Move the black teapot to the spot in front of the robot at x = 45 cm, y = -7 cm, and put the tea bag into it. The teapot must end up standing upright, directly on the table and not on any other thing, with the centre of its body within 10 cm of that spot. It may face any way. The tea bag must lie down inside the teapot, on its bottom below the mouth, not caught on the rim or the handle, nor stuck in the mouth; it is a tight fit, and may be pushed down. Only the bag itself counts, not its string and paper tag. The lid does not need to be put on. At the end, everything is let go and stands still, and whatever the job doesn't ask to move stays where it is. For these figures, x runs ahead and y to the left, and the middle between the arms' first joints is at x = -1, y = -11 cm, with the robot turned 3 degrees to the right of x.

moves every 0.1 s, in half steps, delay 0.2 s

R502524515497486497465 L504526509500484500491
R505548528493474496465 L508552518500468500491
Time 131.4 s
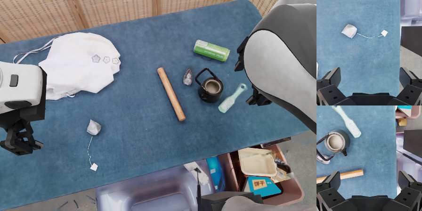C568 R554610310500600500517500401085e575527194 L432614284500600498517498402085e454527170

R508574543491466496469 L514578526500458500494
R510590552489464493479 L519598530498456500500
R511594554489466493489 L519602530498458500500
R510596556489466495500 L519602532498460500500
R510592558491466496500 L519602532498460500500
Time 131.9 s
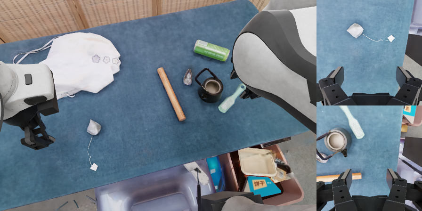C568 R555619314502600497531497405051e574524202 L434623288499600500535500406076e454525175

R510590560491466496500 L518602534499460498500
R509566548493474496500 L514578524497470497500
R508568550493474496500 L514580524497470497500
R510572552493472494500 L516584527499468498500
R510582558493470494500 L519594532498464500500
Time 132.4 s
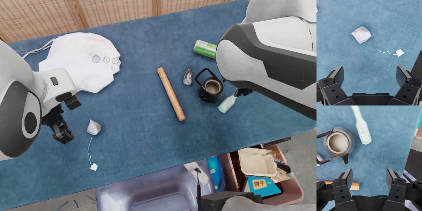C568 R556634322505600493547492412050e572520220 L436638293499600500554500416076e453521189

R509566546493476496500 L515578520496472499500
R509572548493474496500 L517582523497472497500
R510570550493474494500 L516580525499470498500
R510570550493474494500 L515578529499468498500
R509566546493476494500 L516574525499472498500
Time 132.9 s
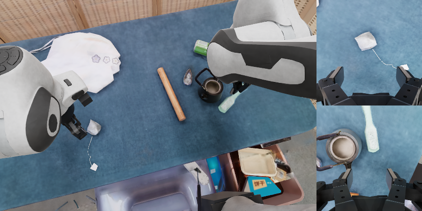C568 R557645329508599491559488420050e569519236 L438651298499600500568501427076e451519203

R508558541495476497500 L513564524497474497500
R508550535495478497500 L511554521498476500500
R507540531497480497500 L507546520498480500500
R508534527497482497500 L508540518498482500500
R507530522497484497500 L506534516498484500500
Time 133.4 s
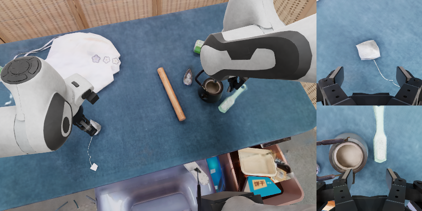C568 R558655335511599488568484428050e567522248 L440661301500600501579500439076e449520215

R507528520497486497500 L507532514498486501500
R507526520499486496500 L505530514498488501500
R507526520499486496500 L507530514498488500500
R508524518499488498500 L505528512498490500500
R507518514499492498500 L504522509498492500500
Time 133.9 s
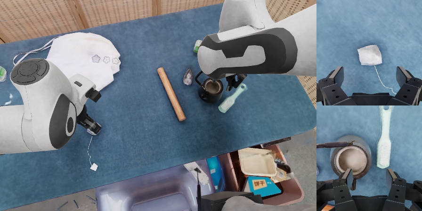C568 R558659338513598488573482434050e566523253 L441665302500600501584500445076e447521220

R507514512499494498500 L502518507
R506510510 L502514507
R506510508 L503512505
R506508508 L503512505
R505508505 L503512505
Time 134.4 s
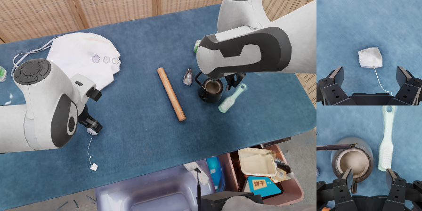C568 R558660339514598487574481435050e565524256 L441667303500600500586500448076e446521223

R503506505 L503510503
R501504502 L501506502
hold
hold
hold
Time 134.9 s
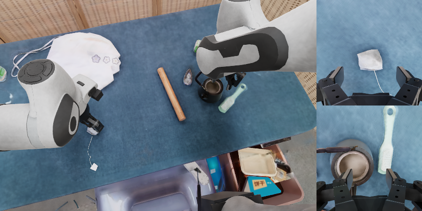C568 R559661340515598487575480437050e565524257 L441669304500600500586500449076e446522225

hold
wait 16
R501514494502504500500 L500516494
R503532488502508500500 L500532492
R506546485500512500500 L500544494
R506554483500514500500 L500552498
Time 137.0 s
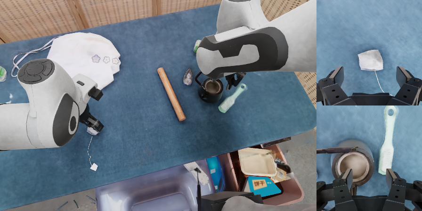C568 R559662340515598488575481437050e565525258 L441669304500600500586500449076e446522226

R503556486498514500500 L500554502
R502544492498512500500 L499544506
R501540496500512500500 L496540507
R500534498500512500500 L494534509
R501532496500512500500 L494532509
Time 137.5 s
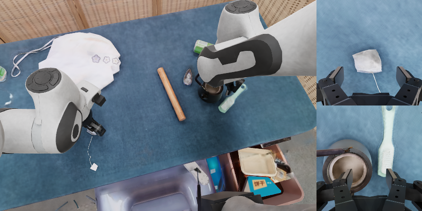C568 R560668338514598487572481434050e564526260 L442674302499600500585500448076e444523230

R501534494500512500500 L495532511
R499528496500510500500 L495528511
R499530496500508500500 L497528512
R499530496500508502500 L497530512
R499526496500506502500 L497526512
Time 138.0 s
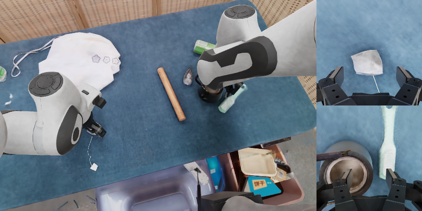C568 R561671338514598487570481431050e564527263 L442677302500600500585500448076e443524233

R499522496498506500500 L499522512
R499518496498506500500 L499518514
R499514498500506500500 L499516514
R499514498500506500500 L499514514
R499514498500506500500 L499514514
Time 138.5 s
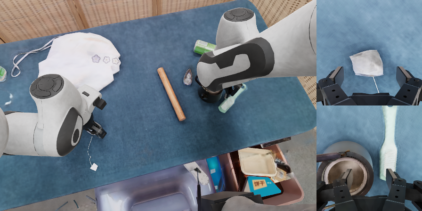C568 R561673337514598487570481431050e564527264 L441679301500600500586500448076e442525235

R499512498 L499514512
R499510498 L501512511
R499506498 L500508506
R498502500500502502460 L501502502500500500460
R500498500500502502460 L500498500502500500460
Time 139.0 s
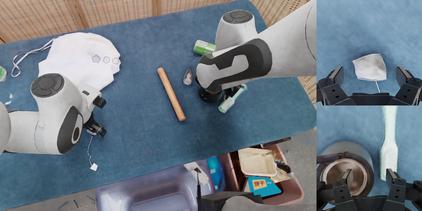C568 R561675337514598486568481430050e563528265 L441681303500600500586500449076e441526237

R498498501500500502460 L500496498502500500460
R498498501500500502464 L499496498500500500460
R496498501500500502473 L499496496500500500460
R496498499500500502484 L499496496500500500460
R498498500500500502484 L499496496500500500464
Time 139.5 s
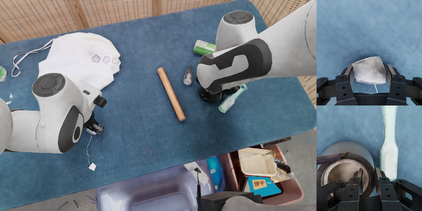C568 R561675337514598487568481429016e563528265 L441681304500600500586500449041e441527238

R498498500500500500484 L499496496500500500466
L499496496500500500466
L499496496500500500466
L499496496
L499496496
L499496496
L499498496
hold
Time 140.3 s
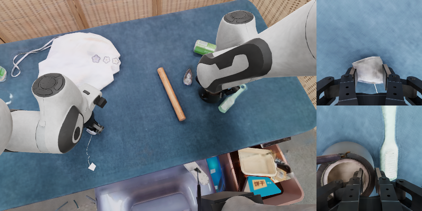C568 R561675337513598487568481429016e564528265 L441681303500600500586500449035e441526238

hold
hold
hold
hold
R504498499
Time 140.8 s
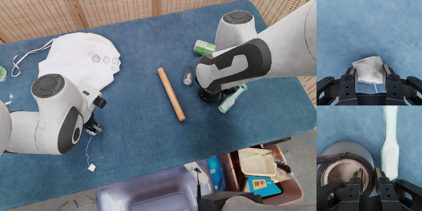C568 R560675337513598487568481429016e563528265 L441681303500600500586500449035e441526238

hold
hold
hold
hold
hold
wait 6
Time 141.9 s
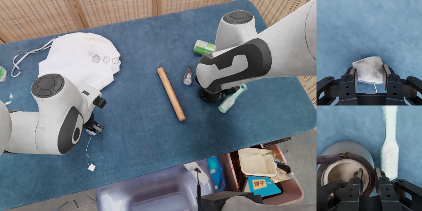C568 R561675337513598487568481429016e563528265 L441681303500600500586500449034e441526238

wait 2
R498478500 L500484500
R498458500 L498470500
R488430497 L488448491
R480408497500498500490 L479432484
R452410492500496502490 L469426476
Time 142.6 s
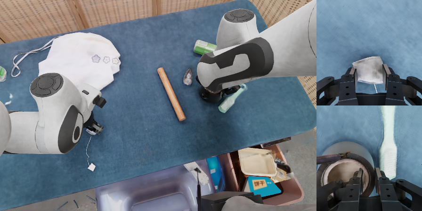C568 R561673337513598486567481429016e564527263 L441680303501600500586499449034e442525236

R427422486500494502490 L463428466
R414440482500494502490 L466436463
R400466479500494502490 L468448463
R396484478 L470456465
R394494477497498503490 L469462467
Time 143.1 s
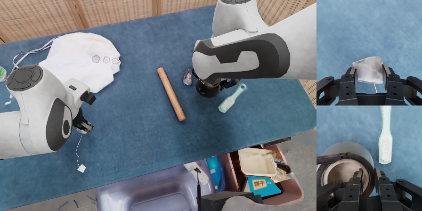C568 R554659336515598488570481431016e564523253 L436669301501600500586499449034e445521224

R394498477497498503490 L472468470
R394498479497498503490 L475472475
R393498483498498501490 L479476478
R390498485498498501490 L486484482
R387498488496498501490 L489488487
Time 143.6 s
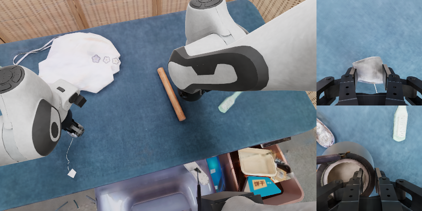C568 R536658331515598489572481434016e561523251 L432663297500600500586500449034e448520215

R387502490495498503490 L494494490
R385504491495498503490 L496496491
R385508491495498503490 L496496493
R385508491496498501490 L496496493
R383508489494498500490 L497496495
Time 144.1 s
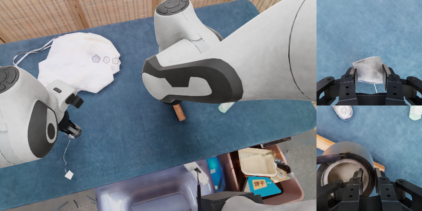C568 R519656327515598490575482436016e557523251 L431662295500600501586500449034e449519212

R381508488493498502490 L499496496
R383508489493498502490
R381512488493498502490
R381516488493498502490
R381520488494498500490
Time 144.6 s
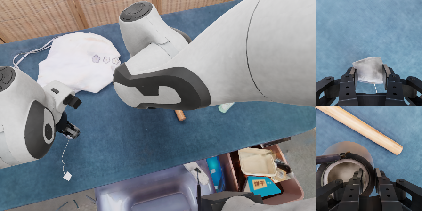C568 R501656324516598491577482439016e552525254 L430661294500600500586500449034e449519211

R391542489494498500490
R405556492
R420566496
R441568504
R454564509
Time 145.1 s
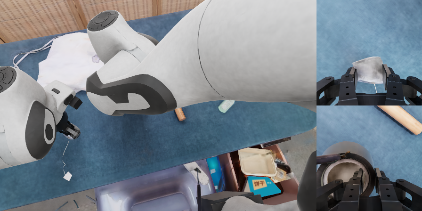C568 R485660320516598489578481441016e546529259 L430661294500600500586500449034e449519211

R464556513
R467548514
R468540513
R470534513
R472532512
